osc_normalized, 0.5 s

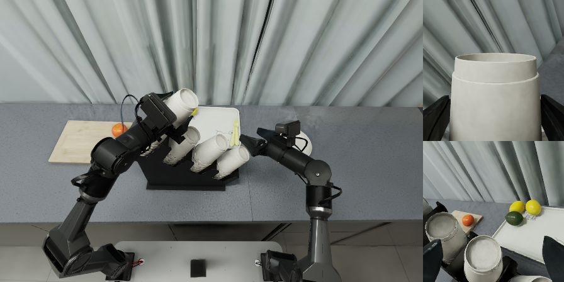R 314 -164 337, 71 67 -24, 55 -73 -40, 83. L 325 51 439, 83 -52 -20, -53 -66 -53, 73. Camera -82 -27 883, 56 -2 -83, 1 -100 3

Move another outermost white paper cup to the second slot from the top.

[-0.092, 0.397, 0.662, 0.022, -0.182, 0.077, -0.58, 0.038, -0.417, 0.016, 0.006, -0.028, -0.442, -0.27]
